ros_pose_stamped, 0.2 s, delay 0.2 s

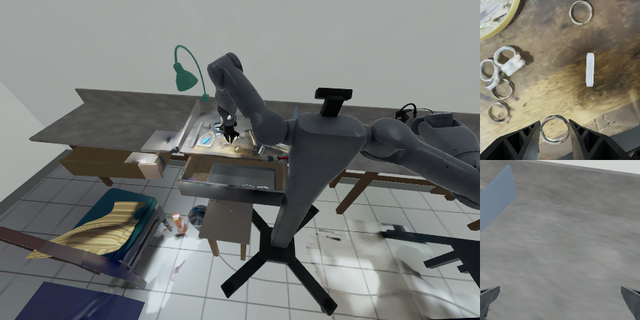R 350 -408 261, 76 30 -57, 35 -93 -2, 82. L 331 420 67, 1 0 -100, -42 -91 0, 20. Camera -533 233 810, 69 9 -72, 13 -99 0
right_pose: {position: {x: 0.3502, y: -0.4076, z: 0.2607}, orientation: {x: -0.872, y: -0.154, z: -0.454, w: 0.093}}
right_gripper: {position: 0.0820}
left_pose: {position: {x: 0.3313, y: 0.4204, z: 0.0666}, orientation: {x: -0.976, y: 0.218, z: -0.003, w: 0.001}}
left_gripper: {position: 0.0197}

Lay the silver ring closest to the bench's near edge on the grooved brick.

left_pose: {position: {x: 0.3518, y: 0.3408, z: 0.0699}, orientation: {x: -0.954, y: 0.299, z: -0.002, w: 0.002}}
left_gripper: {position: 0.0000}
